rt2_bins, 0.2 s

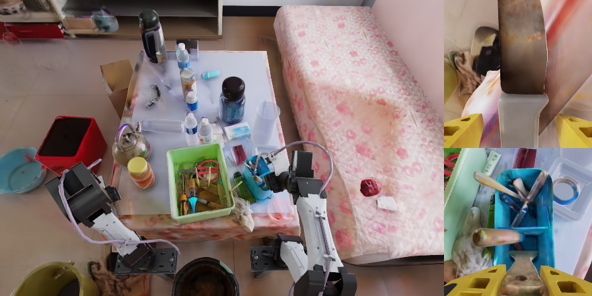R 248 -211 208, 55 24 -80, 40 -92 0, 24. L 228 436 12, 6 4 -100, 52 -86 0, 56. Camera -134 -1 998, 54 -3 -84, -2 -100 2

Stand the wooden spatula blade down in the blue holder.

0 128 128 128 128 128 128 255 128 128 128 128 128 128 115
